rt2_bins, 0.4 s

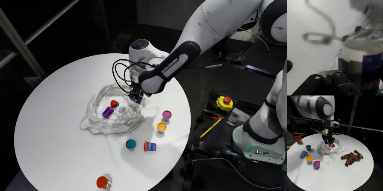R 562 24 130, 2 1 -100, 22 98 1, 46. Camera 327 497 860, 24 -55 -80, -92 -40 0

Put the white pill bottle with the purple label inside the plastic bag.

0 154 157 100 127 128 112 238
